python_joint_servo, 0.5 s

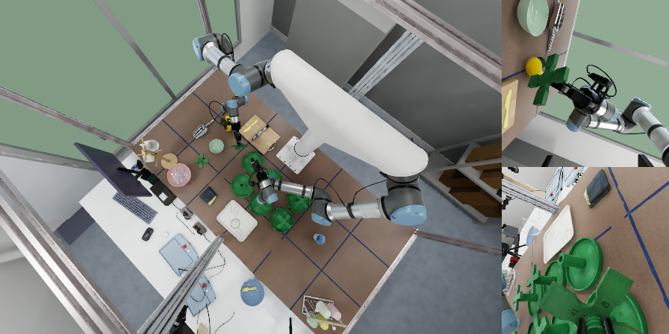R joints 18 -122 117 5 77 101, 310 -406 224, 50 61 -61, -17 -62 -76, 24. L joints -32 -160 -45 -212 -134 -135, 347 -208 352, -41 -91 -9, 28 -22 94, 88. Camera 554 -51 1503, -13 -12 -98, -67 74 0
right.servo_j([0.306, -2.136, 2.034, 0.087, 1.340, 1.757])
right.gripper.move(0.024)
left.servo_j([-0.553, -2.794, -0.781, -3.693, -2.346, -2.350])
left.gripper.move(0.088)

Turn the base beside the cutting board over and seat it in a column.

right.servo_j([0.128, -1.866, 1.941, 0.586, 0.907, 1.520])
right.gripper.move(0.000)
